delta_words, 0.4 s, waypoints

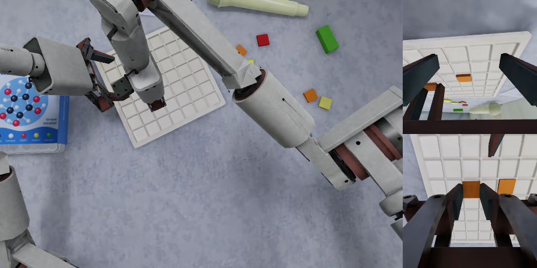R -67 553 141, 0 100 -1, -44 1 90, 24. L -142 580 183, 44 88 17, -37 0 93, 78. Camera 587, 6 99 11, 100 -6 0

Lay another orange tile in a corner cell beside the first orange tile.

R down 8 tipaway 0 close 6 L left 1 down 2 near 1 tipleft 1
